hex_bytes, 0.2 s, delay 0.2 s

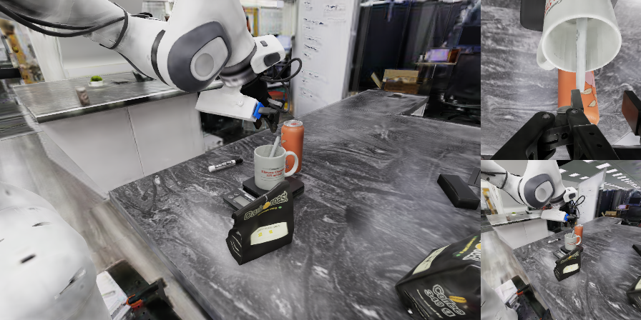R 55 208 598, 32 83 46, -80 -2 60, 40. Camera 397, -2 45 89, 100 4 0

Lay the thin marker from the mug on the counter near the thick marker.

8027FB7FE7F980680A8BC
